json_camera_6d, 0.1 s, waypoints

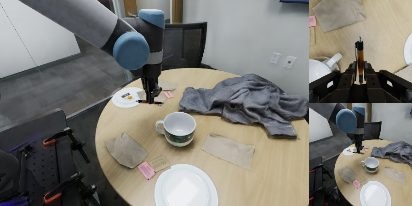R -17 -19 630, -4 81 59, -48 -53 70, 13. Camera 524, -8 -77 -63
{"arm": {"position": [-0.017, -0.019, 0.630], "rotation": [-0.875, 0.258, -0.409, -0.482, -0.529, 0.699], "gripper": 0.013}}

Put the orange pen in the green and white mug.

{"arm": {"position": [0.042, -0.012, 0.549], "rotation": [-0.790, -0.085, -0.607, -0.480, -0.531, 0.698], "gripper": 0.000}}
